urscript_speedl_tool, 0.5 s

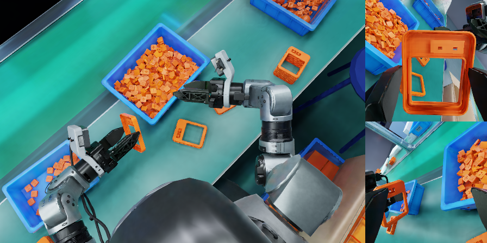R 2 610 258, -96 21 16, 27 80 53, 81. L -118 621 162, 67 16 72, 57 -73 -37, 63. Camera 776, 0 96 29, 100 0 0

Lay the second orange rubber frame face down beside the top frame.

speedl(in_tool([0.052, 0.204, -0.156, -1.38, 0.43, 0.04]), a=5) # right
rq_move(1) # right
speedl(in_tool([-0.148, -0.012, 0.061, 0.71, -1.30, 0.90]), a=5) # left
rq_move(93) # left
